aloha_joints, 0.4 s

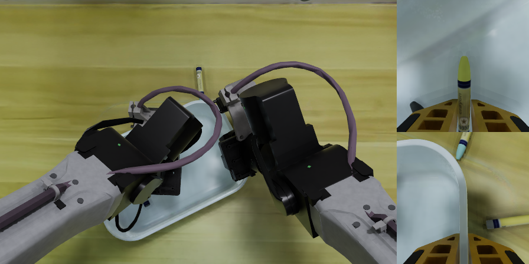R joints 27 84 40 -17 -7 2, 283 -61 53, 37 34 -86, 47 -87 -14, 5. L joints -38 94 48 -37 -6 -37, 233 72 18, 17 1 -99, -1 -100 -1, 10. Camera 134 -21 647, 26 3 -96, 4 -100 -2
[-0.666, 1.633, 0.832, -0.648, -0.102, -0.643, 0.10, 0.465, 1.472, 0.703, -0.295, -0.126, 0.041, 0.05]

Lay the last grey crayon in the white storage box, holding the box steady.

[-0.666, 1.635, 0.838, -0.652, -0.101, -0.640, 0.22, 0.465, 1.472, 0.703, -0.295, -0.126, 0.041, 0.00]
